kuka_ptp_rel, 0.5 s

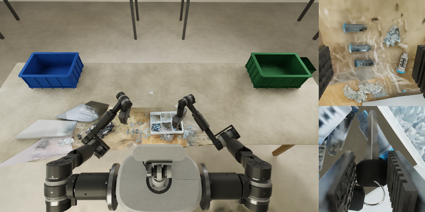R joints -48 87 55 -72 26 106 -21, 540 -157 33, -1 -1 -100, 81 -59 0, 22. L joints -125 -91 135 -97 -28 121 -134, 524 232 132, -1 1 -100, 98 -17 -1, 56. Camera -146 1 1275, 57 -1 -82, 0 -100 1

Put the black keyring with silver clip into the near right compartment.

R: PTP_REL {A1 0.47, A2 0.06, A3 0.17, A4 -0.36, A5 0.15, A6 0.79, A7 0.14}
R: GRIP(37.2)
L: GRIP(55.3)
